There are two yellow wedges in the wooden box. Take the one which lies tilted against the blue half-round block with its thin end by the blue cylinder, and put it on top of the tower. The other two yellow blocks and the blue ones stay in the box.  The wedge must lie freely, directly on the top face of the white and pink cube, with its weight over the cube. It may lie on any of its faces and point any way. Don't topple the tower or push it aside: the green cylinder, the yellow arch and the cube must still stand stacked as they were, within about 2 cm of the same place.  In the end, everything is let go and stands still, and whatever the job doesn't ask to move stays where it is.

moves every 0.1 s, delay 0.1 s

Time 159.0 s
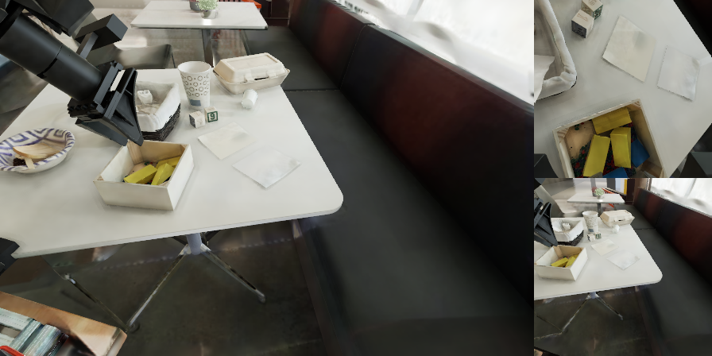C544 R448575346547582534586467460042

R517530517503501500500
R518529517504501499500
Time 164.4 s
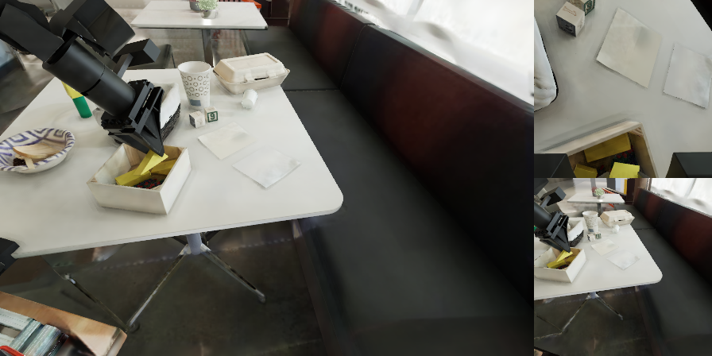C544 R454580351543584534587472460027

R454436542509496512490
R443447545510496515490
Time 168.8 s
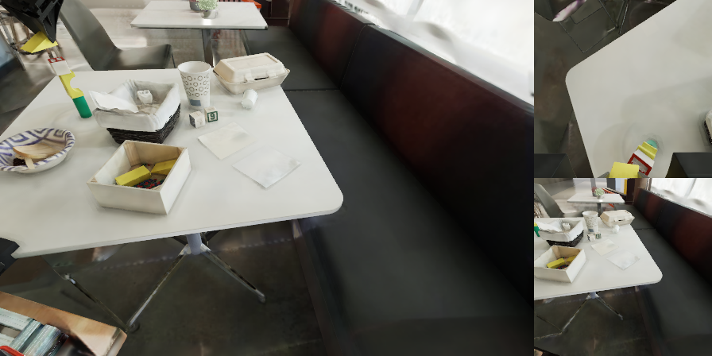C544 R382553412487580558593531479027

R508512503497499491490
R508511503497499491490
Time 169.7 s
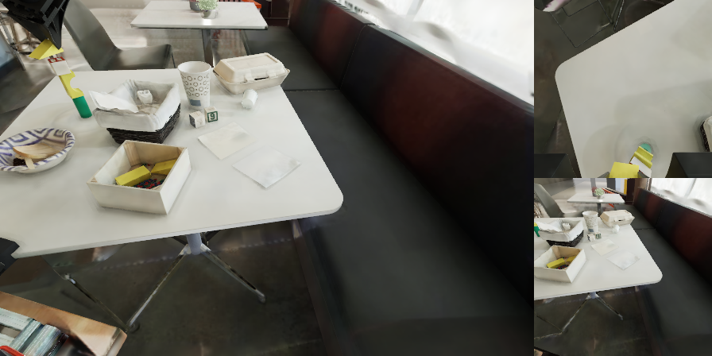C544 R382556413490582556595524481027

R506509500499501497490
R506506502500501497490
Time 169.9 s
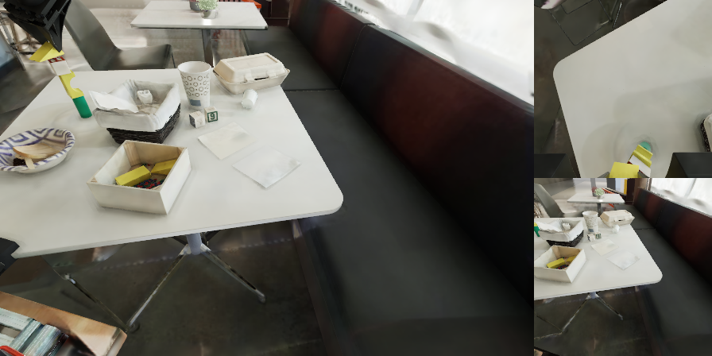C544 R382558412490583555595524481027

R506506502500501497490
R506506502501501497490
R506506502500501497490
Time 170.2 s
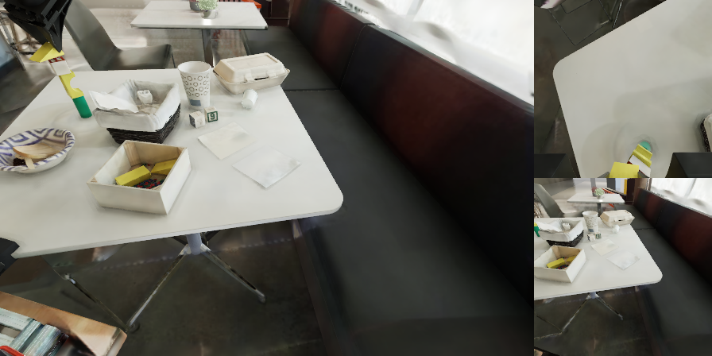C544 R382558412490583555595524481027

R505506501
R504504501
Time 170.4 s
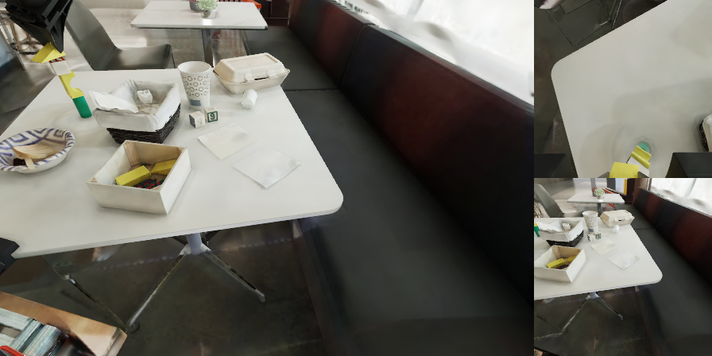C544 R383558413492583555595523480027

R503504501
R502503500
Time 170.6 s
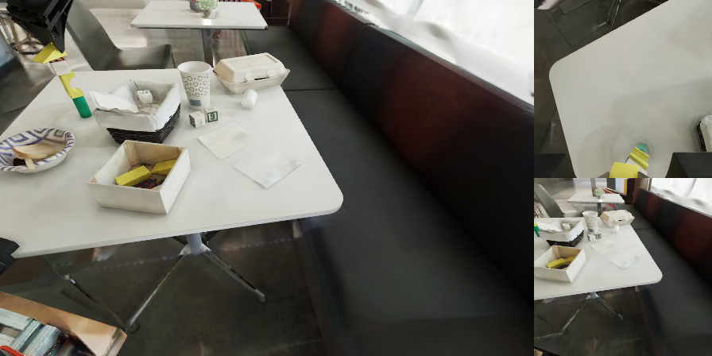C544 R383558413493583556596522480027

R501503500
R500502499
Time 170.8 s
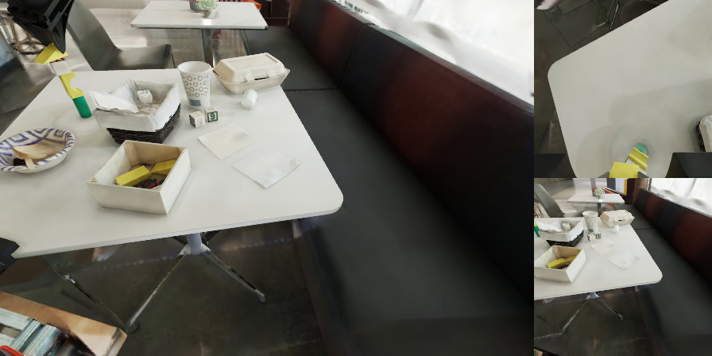C544 R383559413493583555596521480027

hold
hold
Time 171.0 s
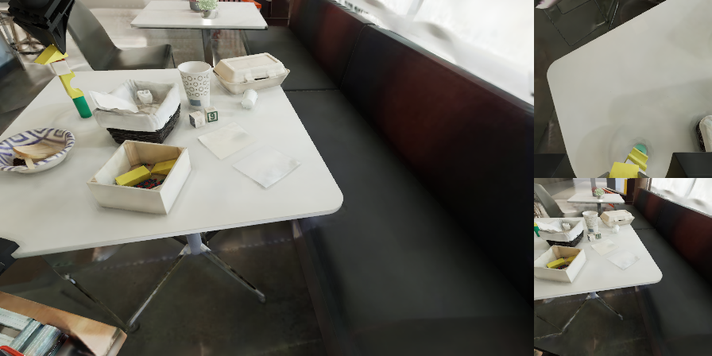C544 R383559413493583555596521480027

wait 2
R500499500501500500520
R500499500501500500520
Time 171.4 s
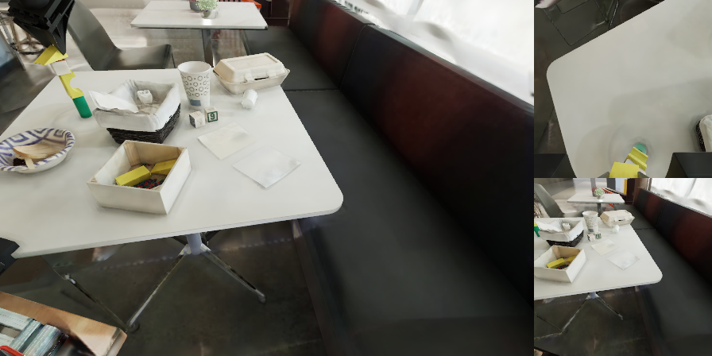C544 R383559413493583555596521480027

R500499500501500500519
R500497500
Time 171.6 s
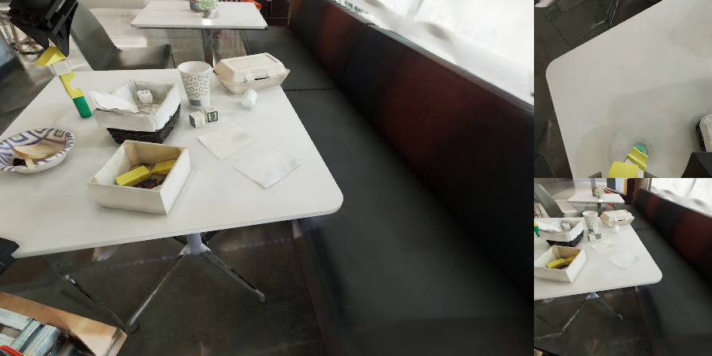C544 R383560413493583555596521480048

R500497501
R500497500
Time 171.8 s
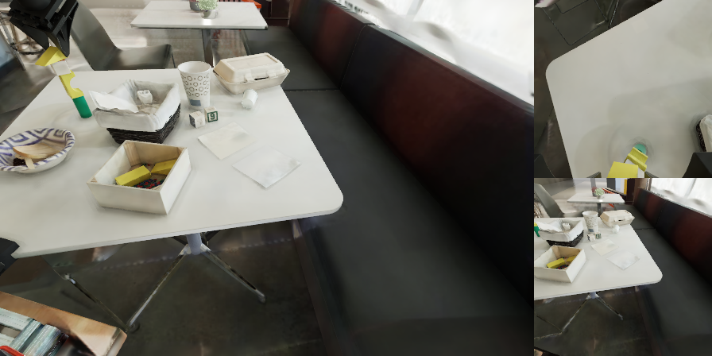C544 R383560413493583555596521480045

R500497500
R500497499
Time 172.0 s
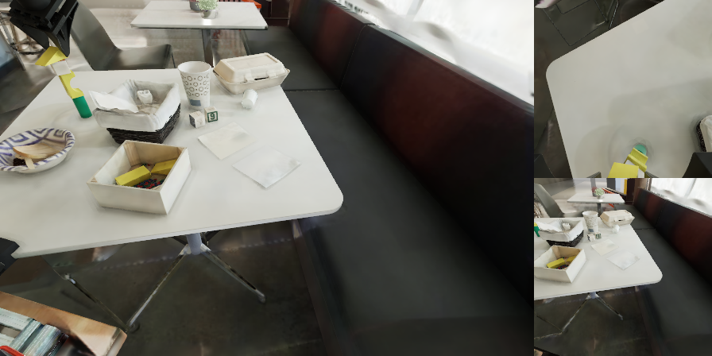C544 R383560413493583555596521480045

R500491497500500500505
R500486495500500500505
R501472490
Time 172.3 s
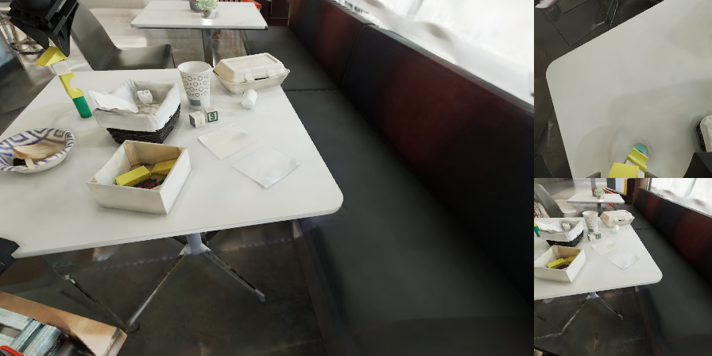C544 R383560413493583555596521480050

R501458485
R501448481
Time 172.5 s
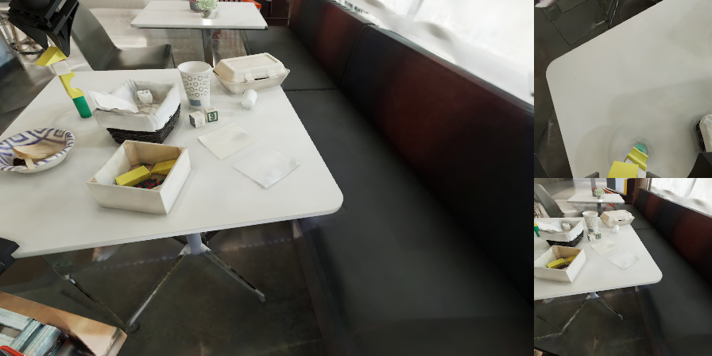C544 R383558413493583555596521480050

R500444478
R500454476
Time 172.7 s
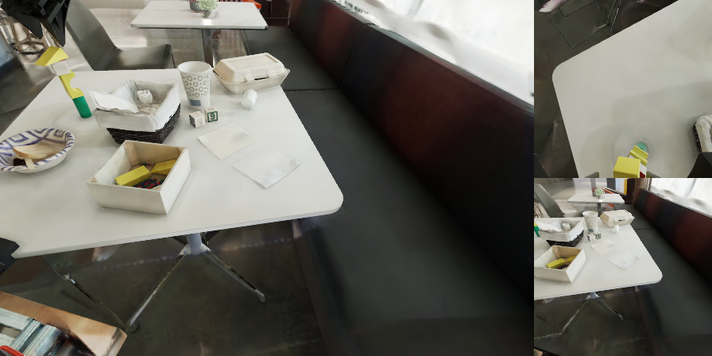C544 R383552413493582556596522480050

R500463476
R500475478
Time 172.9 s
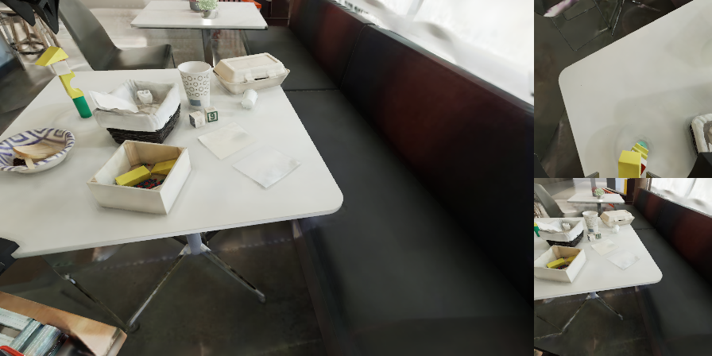C544 R383546411493582557596522481050

R500483481
R501485484
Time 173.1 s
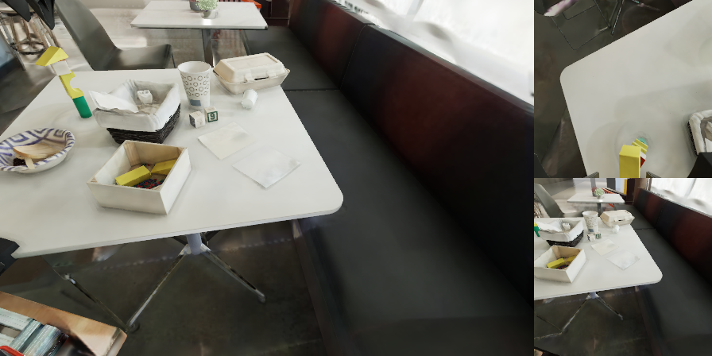C544 R383545410493583556596521480050

R501485487
R501484489
